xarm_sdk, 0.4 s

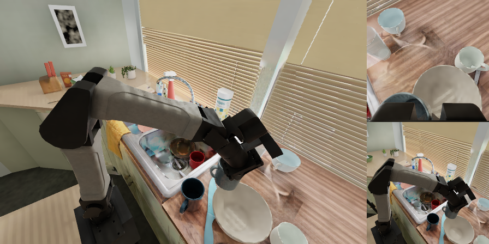R 364 -224 203, 55 -34 -76, -57 -82 -5, 7. Camera 47 -316 611, 53 60 -59, 77 -64 5
arm.set_servo_cartesian([364.0, -224.2, 202.7, -176.6, -40.3, -36.7])
arm.set_gripper_position(75)

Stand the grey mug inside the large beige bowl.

arm.set_servo_cartesian([362.4, -270.6, 202.8, -174.6, -42.6, -37.3])
arm.set_gripper_position(0)
